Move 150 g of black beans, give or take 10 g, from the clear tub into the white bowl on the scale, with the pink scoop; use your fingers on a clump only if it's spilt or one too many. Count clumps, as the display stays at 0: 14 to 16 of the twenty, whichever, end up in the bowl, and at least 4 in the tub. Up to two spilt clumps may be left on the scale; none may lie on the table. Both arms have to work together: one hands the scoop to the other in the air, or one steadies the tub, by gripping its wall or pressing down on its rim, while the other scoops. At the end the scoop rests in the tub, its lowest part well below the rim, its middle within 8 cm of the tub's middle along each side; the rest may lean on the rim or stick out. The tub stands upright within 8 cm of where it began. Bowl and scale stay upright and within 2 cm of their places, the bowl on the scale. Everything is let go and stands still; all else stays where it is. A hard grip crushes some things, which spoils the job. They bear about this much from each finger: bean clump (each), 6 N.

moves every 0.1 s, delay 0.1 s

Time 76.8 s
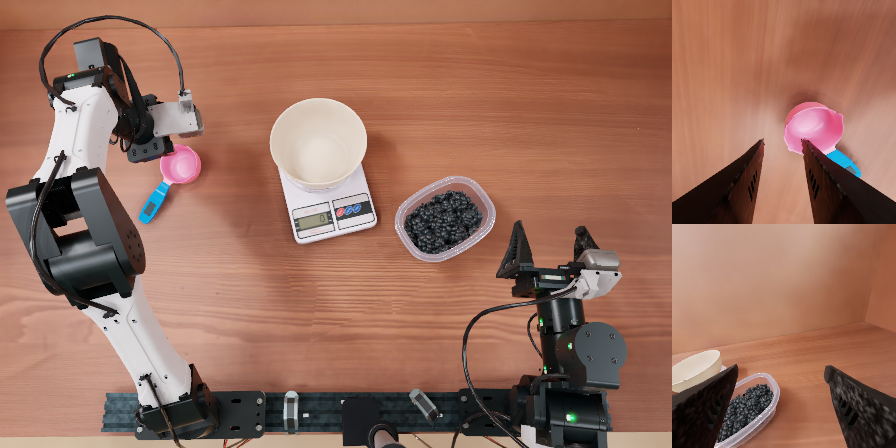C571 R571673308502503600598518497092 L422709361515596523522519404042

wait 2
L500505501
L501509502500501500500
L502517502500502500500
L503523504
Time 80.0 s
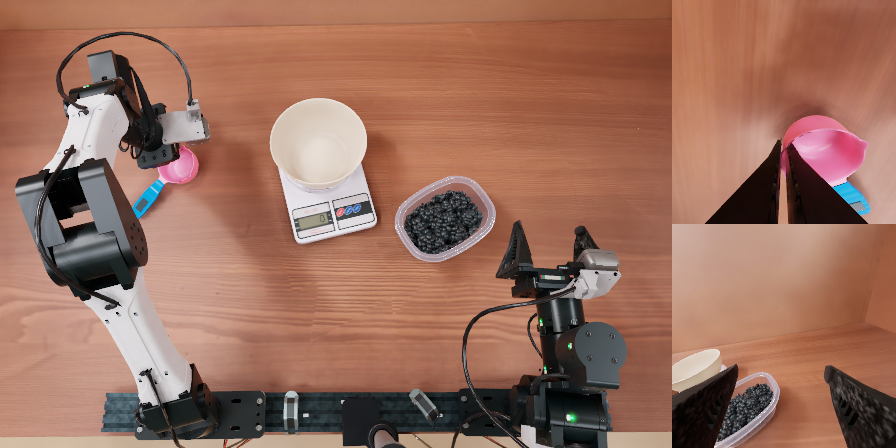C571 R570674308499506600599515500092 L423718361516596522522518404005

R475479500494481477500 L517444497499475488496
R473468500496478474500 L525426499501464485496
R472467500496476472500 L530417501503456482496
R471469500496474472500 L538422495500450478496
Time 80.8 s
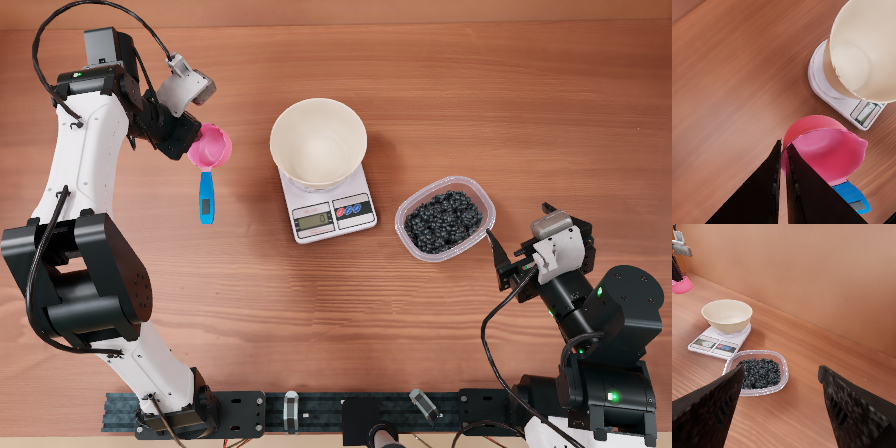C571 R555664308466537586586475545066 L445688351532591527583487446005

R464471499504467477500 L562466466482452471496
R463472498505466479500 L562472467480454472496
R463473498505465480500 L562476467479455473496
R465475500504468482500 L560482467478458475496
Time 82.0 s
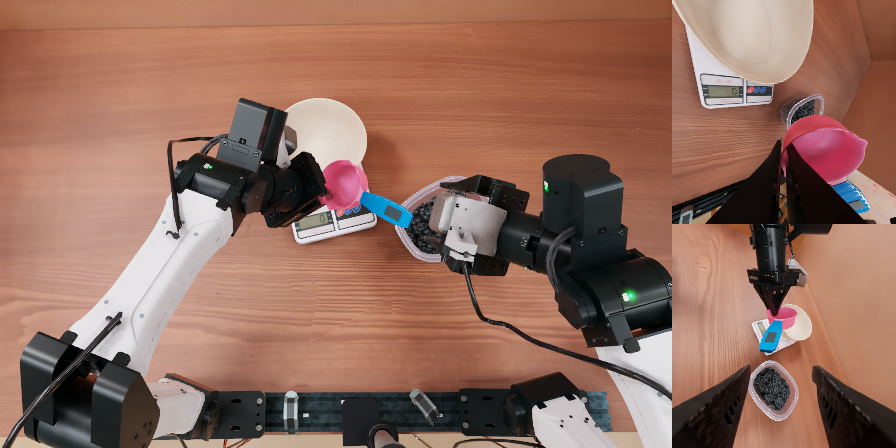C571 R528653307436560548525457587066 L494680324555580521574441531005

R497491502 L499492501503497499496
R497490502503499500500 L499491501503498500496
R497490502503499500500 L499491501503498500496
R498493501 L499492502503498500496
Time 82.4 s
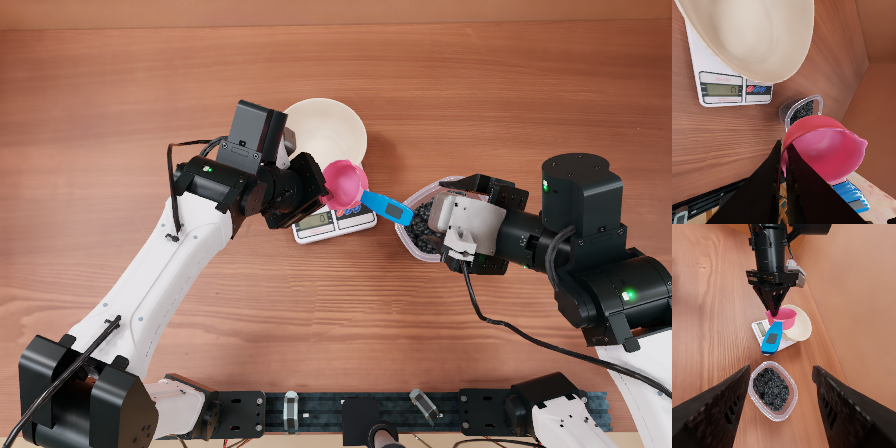C571 R528652307435559548525457587066 L495680324556580522573440531005

R499497501 L499495502
L499498502
hold
hold
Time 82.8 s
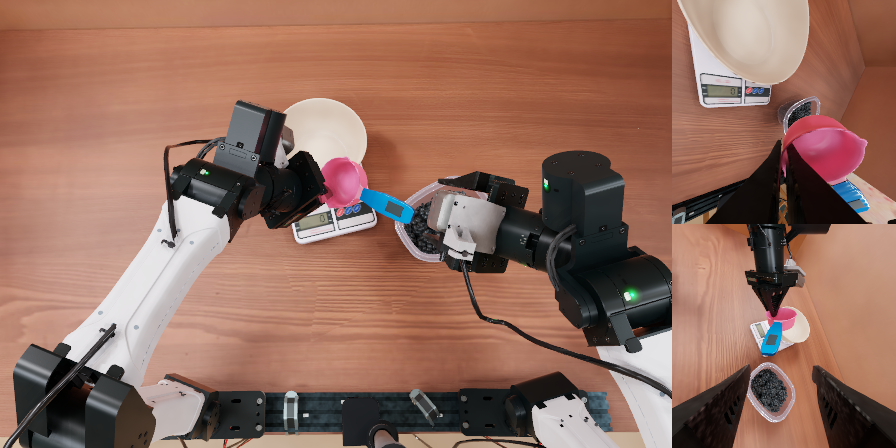C571 R527651307435559548524456586066 L494678324555580525573439531005

hold
hold
R496503499501501501500
R493507498502503502500
R488516496503506505500
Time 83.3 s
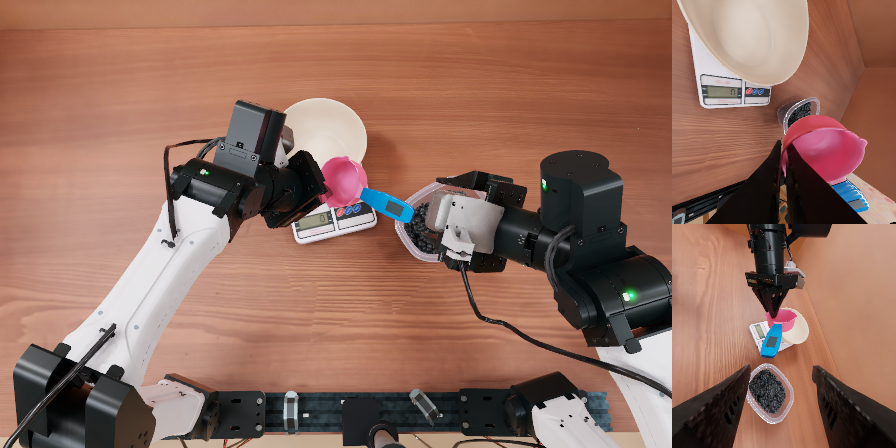C571 R525650308434556550523452584066 L494678324555579525573439531005

R487527493501509507500
R486530498498510506500
R488530506496510504500
R488530513495508501500
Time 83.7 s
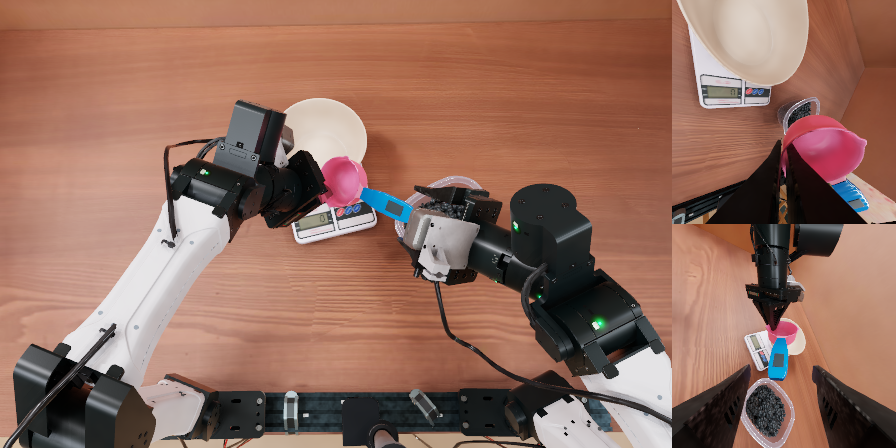C571 R518654307432547556529448580066 L494678324555579525573439531005

R488532517494507500500
R490529514494505499494
R493527511494505499494
R498519505495504499486
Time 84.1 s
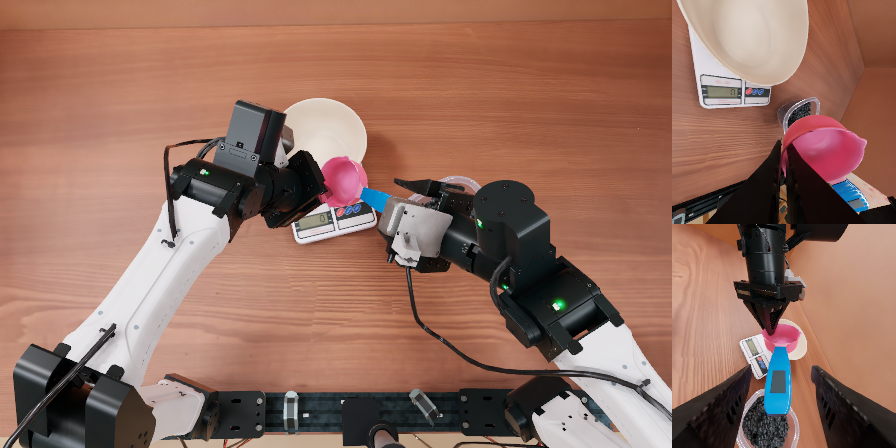C571 R513660312434548557532449580061 L494678324555579525573439531005

R501515502496503499489
R503513500496502499495
R502512499497502500500
R502512499497502500500
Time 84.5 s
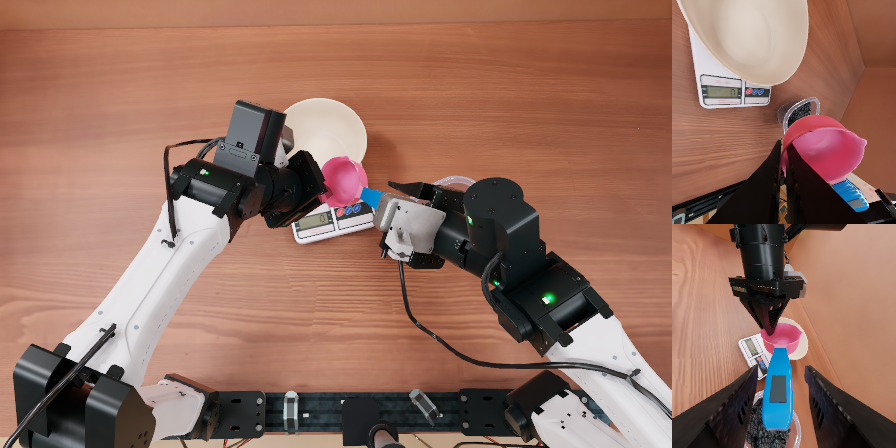C571 R513660313434549558533450580051 L494678324555579525573439531005

R502512499497502500500
R502510499497501500488
R501505499498501500488
R501503500499501500494
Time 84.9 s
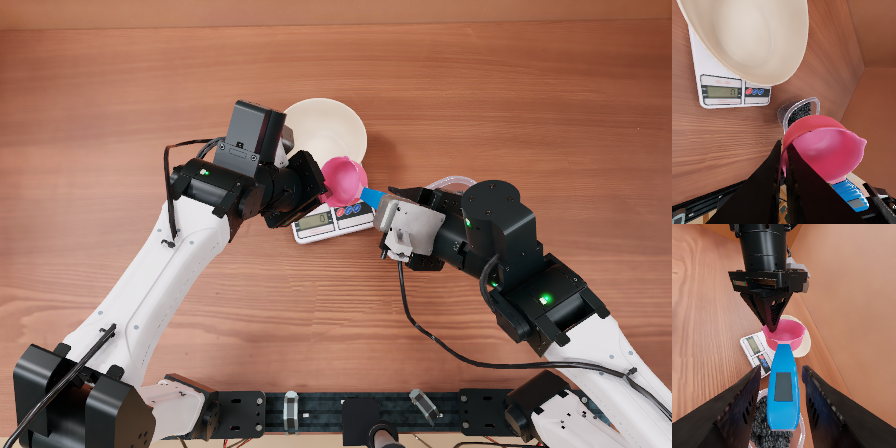C571 R513663313435550557534452581039 L494678324555579525573439531005

R501502500
hold
hold
R500499500501500500462
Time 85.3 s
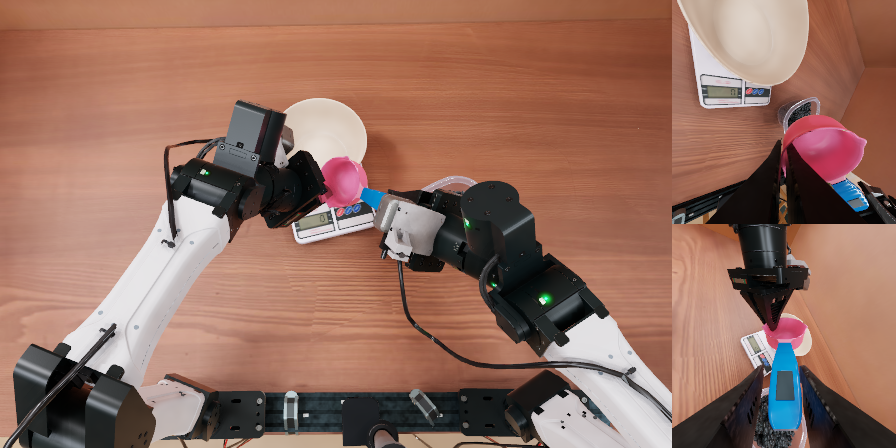C571 R513663313436551557534452581039 L494678324555579525573439531005

R500499500501500500462
R500500499500499500475
R500500499500499500475
R500500499500499500475
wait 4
L500499500499500500526
L500499500499500500526
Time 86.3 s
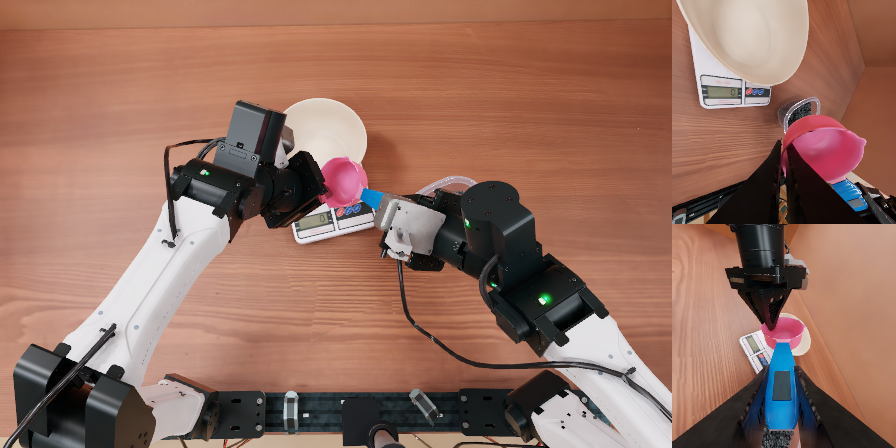C571 R513663313436551558535452580027 L494678324555580525573439531013

L500499500500500500517
hold
hold
hold
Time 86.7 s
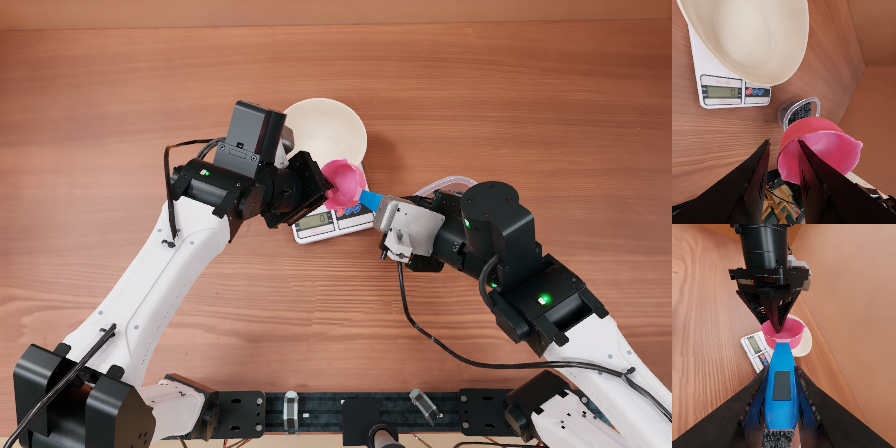C571 R513664313435551557534452581027 L494678324555580525573439531030

L499494498500502499500
L497490496501504499500
L492480495506509500500
L488470496510514501500
R508498503503501494490 L484466499517521502500
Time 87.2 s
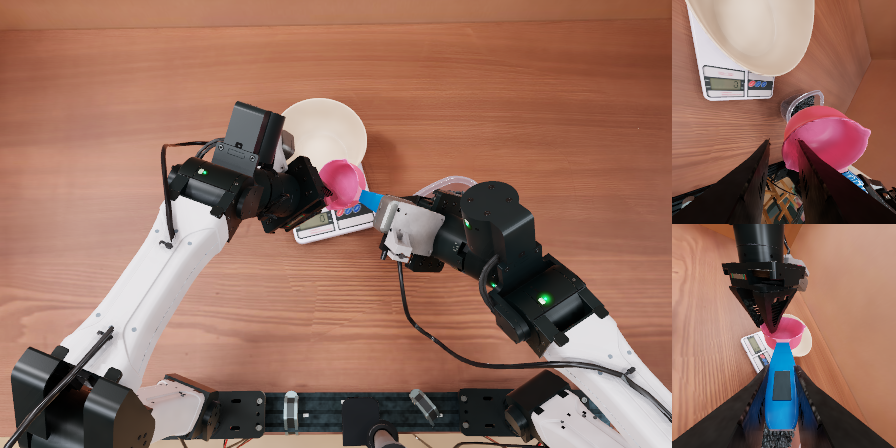C571 R513664313435551557534452581027 L493676320556581519576441528030

R515496506505502489490 L484468502523528503500
R527488510507504480490 L485476503527535504500
R537476515510507474490 L485481505529540504500
R542472517510507467490 L483484509531542504500
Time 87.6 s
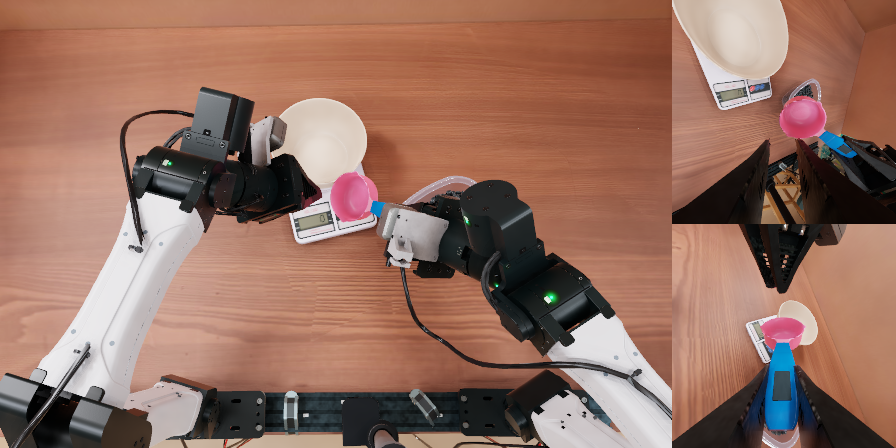C571 R519665311446563555525449583027 L487668319559579518581441495030

R544475517509506461490 L482487512533542503500
R542482518507504457490 L479492515534541502500
R539486518507501455490 L476494516534540502500
R533491517506498455490 L473494520535539501500
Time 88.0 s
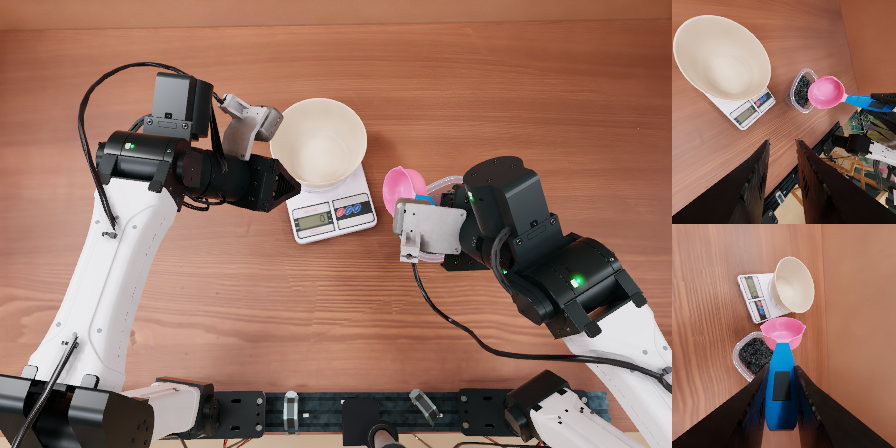C571 R532661312478580556504443582027 L480665322564575518572451451030

R528494516506496455490 L471494522537538500500
R523498516505494455490 L468495524538536500500
R519501515504493455490 L466495525539534500500
R514504514504492455490 L462496528537529500500
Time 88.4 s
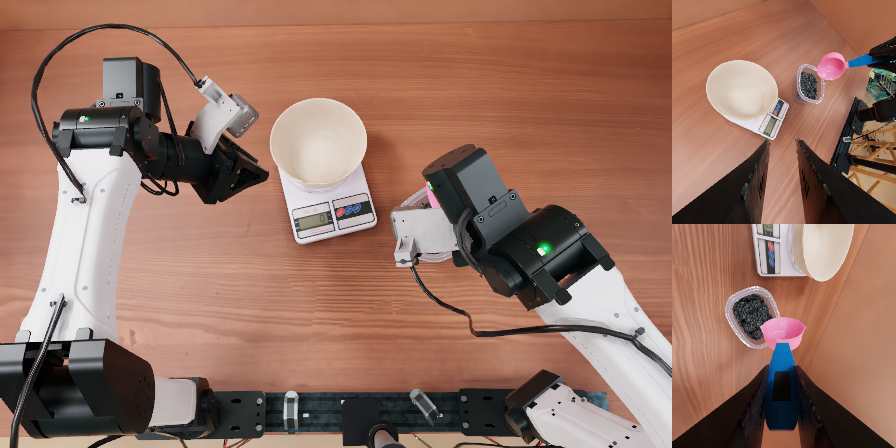C571 R539664313510584554472451582027 L468664329569569520551472418030

R509506513504490456490 L459498530535526500500
R504511512503490461490 L457501530527519500500
R501516509502490465490 L457504530521513500500
R501518505501493474490 L465504524513507500500
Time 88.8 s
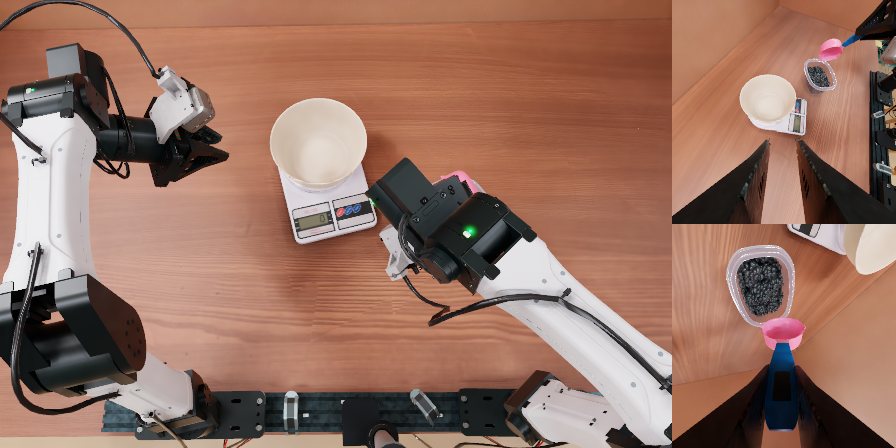C571 R539669315532577555448466578027 L456664336573565523536492407030

R502520502500495482490 L474503518507503499500
R502511502501498489490 L485501511504502498500
R501505503502498493490 L492501507503501498500
R500501504502499494490 L495502505
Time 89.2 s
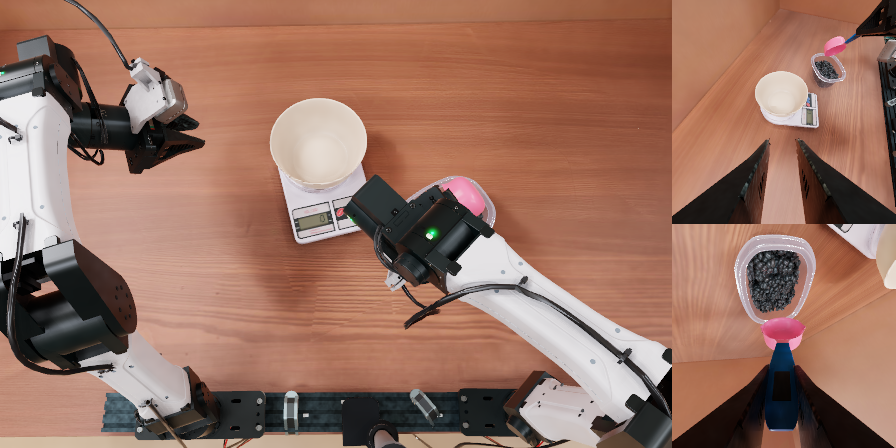C571 R539675315541573555440476576027 L448665341573564525532499405030

R500501504502499495490 L496502504
R500501504502499495490 L496502504
R500501503502499495490 L496502504
R500500503502499496490 L497502503
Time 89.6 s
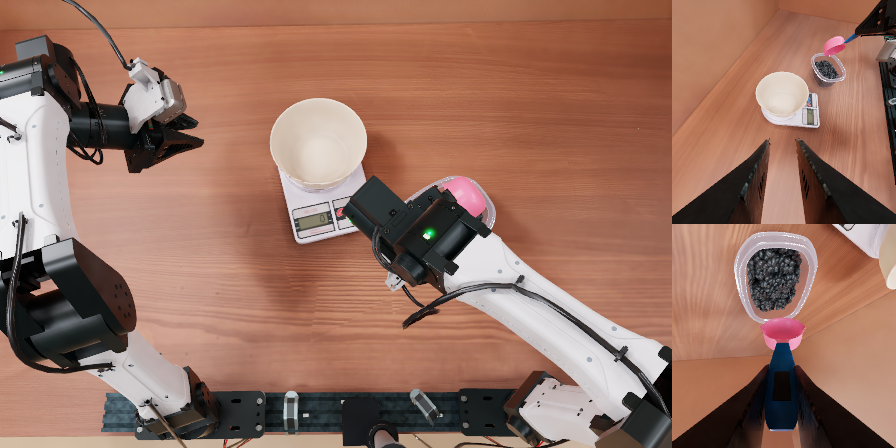C571 R539675315543571556439478576027 L448665341574563525532500405030

L498501502
hold
hold
hold
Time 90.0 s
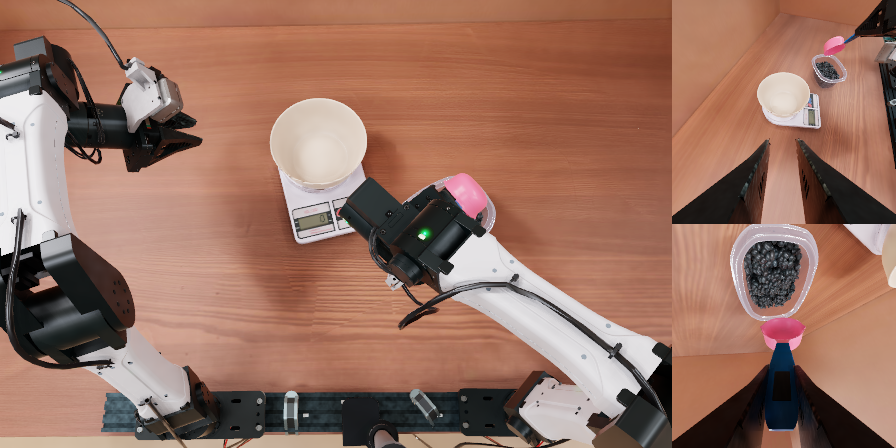C571 R539675316544570557438478575027 L448665342574562525532500405030

hold
hold
R502502502503502499490
R504502504506503496490
R506511504508503493490
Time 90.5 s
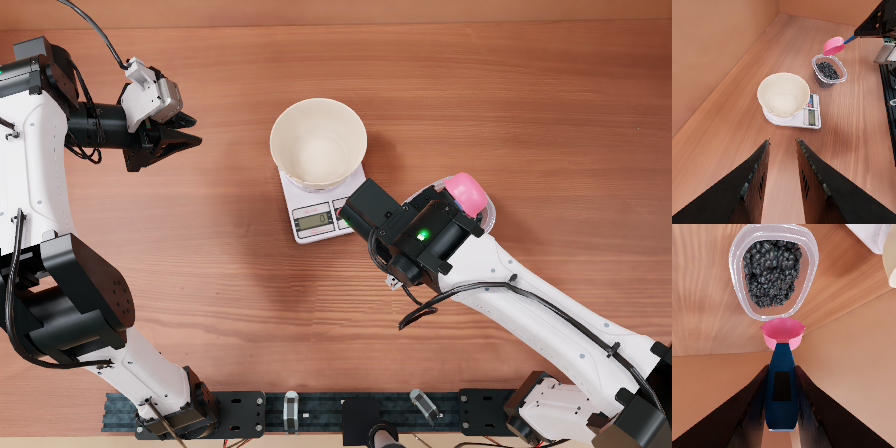C571 R540676316545568558437478575027 L448665342574562525532500405030

R506517504509503492490
R506526502507502492490
R505529501505502492490
R504530499503501494490
